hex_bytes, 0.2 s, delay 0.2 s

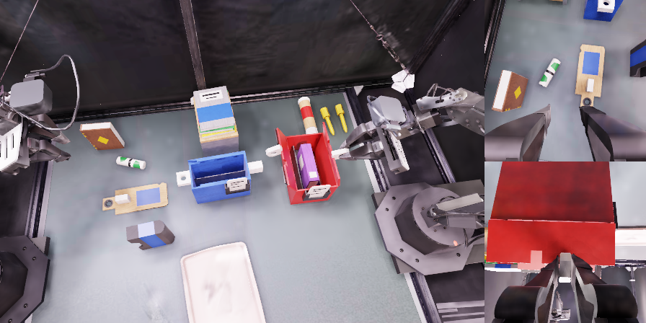R 212 584 304, -78 63 -8, 13 3 -99, 10. L -351 532 290, 40 91 13, 30 0 -95, 27. Camera 732, 0 90 44, 100 0 0

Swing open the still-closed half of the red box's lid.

83E7FD7C4811680802DDC8008008008008008007EC
